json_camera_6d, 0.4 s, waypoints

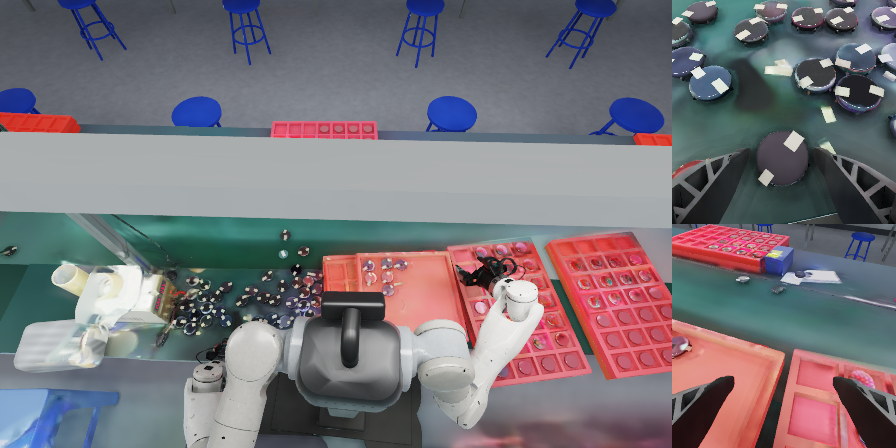R 446 137 1210, -27 -34 90, 94 -31 16, 82. L -331 422 1226, 11 -9 99, 98 15 -9, 56. Camera 1283, 0 -51 -86
{"right": {"position": [0.446, 0.137, 1.210], "rotation": [-0.225, -0.888, -0.401, 0.937, -0.311, 0.161], "gripper": 0.082}, "left": {"position": [-0.331, 0.422, 1.226], "rotation": [0.140, -0.985, -0.101, 0.984, 0.150, -0.093], "gripper": 0.056}}

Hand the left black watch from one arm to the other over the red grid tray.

{"right": {"position": [0.446, 0.137, 1.210], "rotation": [-0.225, -0.888, -0.401, 0.937, -0.311, 0.161], "gripper": 0.082}, "left": {"position": [-0.332, 0.417, 1.219], "rotation": [0.137, -0.986, -0.098, 0.985, 0.146, -0.091], "gripper": 0.058}}
